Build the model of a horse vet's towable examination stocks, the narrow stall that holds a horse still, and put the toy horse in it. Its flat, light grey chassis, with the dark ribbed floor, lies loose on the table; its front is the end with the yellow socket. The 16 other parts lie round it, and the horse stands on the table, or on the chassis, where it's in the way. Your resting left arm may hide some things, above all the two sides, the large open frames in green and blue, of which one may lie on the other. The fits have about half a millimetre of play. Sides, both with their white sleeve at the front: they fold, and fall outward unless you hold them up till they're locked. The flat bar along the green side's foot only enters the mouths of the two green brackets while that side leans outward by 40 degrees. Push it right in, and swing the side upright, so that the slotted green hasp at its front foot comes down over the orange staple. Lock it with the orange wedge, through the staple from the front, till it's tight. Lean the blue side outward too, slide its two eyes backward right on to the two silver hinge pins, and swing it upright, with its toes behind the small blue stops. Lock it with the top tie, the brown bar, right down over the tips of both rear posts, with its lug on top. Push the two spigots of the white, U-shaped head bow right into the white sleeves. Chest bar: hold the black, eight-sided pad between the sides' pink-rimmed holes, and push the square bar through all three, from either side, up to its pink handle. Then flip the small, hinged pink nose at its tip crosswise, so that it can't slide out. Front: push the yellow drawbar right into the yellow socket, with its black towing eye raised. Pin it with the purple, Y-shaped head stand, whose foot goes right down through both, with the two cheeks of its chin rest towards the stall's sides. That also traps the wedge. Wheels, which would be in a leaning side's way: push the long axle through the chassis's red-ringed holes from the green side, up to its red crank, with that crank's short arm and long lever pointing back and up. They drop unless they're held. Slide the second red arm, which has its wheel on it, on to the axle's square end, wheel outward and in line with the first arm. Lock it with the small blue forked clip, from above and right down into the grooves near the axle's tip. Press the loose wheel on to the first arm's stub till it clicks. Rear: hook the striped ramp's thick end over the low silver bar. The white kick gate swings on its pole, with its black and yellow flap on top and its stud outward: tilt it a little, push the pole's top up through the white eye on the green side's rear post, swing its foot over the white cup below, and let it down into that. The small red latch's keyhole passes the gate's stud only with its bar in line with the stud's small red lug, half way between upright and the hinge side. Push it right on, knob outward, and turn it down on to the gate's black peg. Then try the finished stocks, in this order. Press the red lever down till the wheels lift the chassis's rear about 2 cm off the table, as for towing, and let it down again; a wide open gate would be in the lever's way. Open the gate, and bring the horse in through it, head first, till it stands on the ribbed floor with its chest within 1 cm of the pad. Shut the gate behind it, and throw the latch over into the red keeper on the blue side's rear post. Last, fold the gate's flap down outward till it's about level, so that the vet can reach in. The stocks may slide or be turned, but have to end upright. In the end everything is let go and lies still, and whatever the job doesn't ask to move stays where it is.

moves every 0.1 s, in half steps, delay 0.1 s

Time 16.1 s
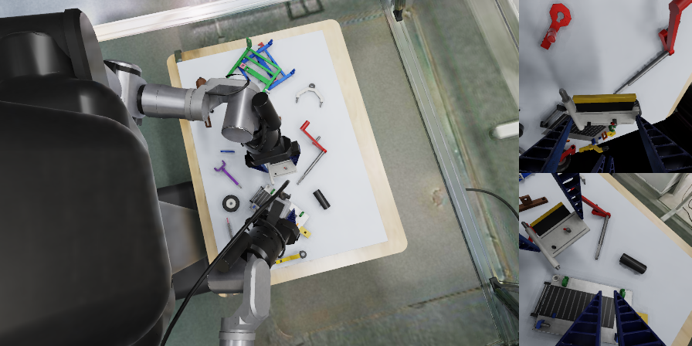C581 R520727260544571556586484452017e483649163 L512731291534592479592471525082e424662316

R487478395503544529500e458472438 L464498524481436510490
R485480394502544531500e458468438 L486498540482434508490
R486480391501546530500 L491498544480434507490e471494491
R489478394501546529500 L515498558481434503490e490496504
R485480393501544530500 L534500566483436500490
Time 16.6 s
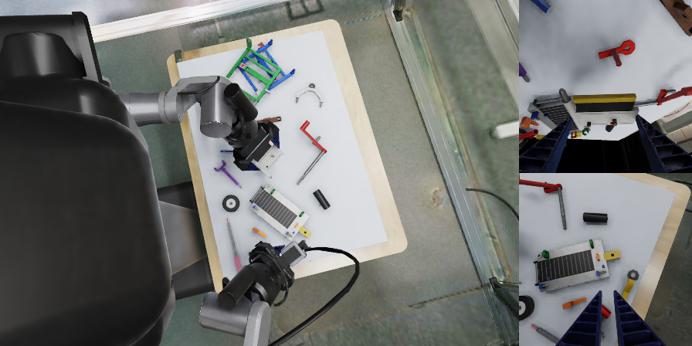C581 R516722233542582539561506421017e475640147 L505731299538591483562489578082e412661309

R487478393501544530500 L551502571482434497490
R489478394501544530500 L556504575482434497490e535510493
R489480394501544529500 L553538565488446502490e551510508
R492478393501544529500e489416457 L547574554497460507490
R489482405500536526500 L528576527499478508490
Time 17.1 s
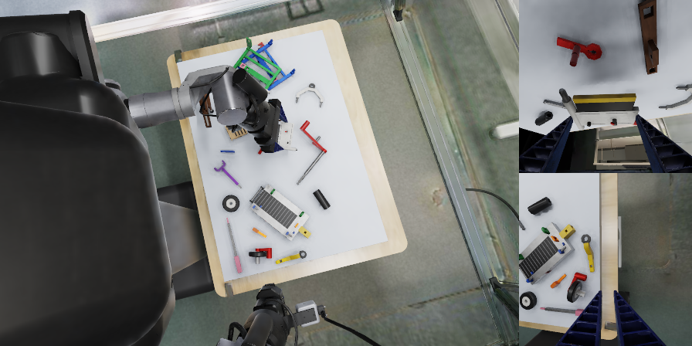C581 R512716203527593525515521403017e473621133 L519738318544590496508501600082e420663308

R495484418498532521500 L511564509498492504490
R496492440498524514500 L500544504e508498533
R500494459499516508500 L500526500e500496541
R498498478500508506500 L503510499
R500500489 L502502496
